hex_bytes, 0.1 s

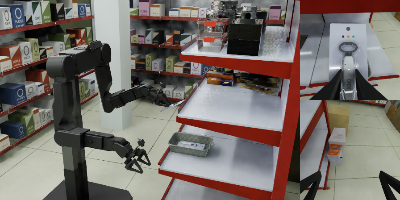R -26 840 1336, 75 54 -38, -36 -15 -92, 99. L 113 690 1808, 80 47 -38, -42 -1 -91, 23. Base. Camera 625, 0 34 94, 100 0 0

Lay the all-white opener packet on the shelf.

8008008008008008000239927927AA7F283C803E87800800800
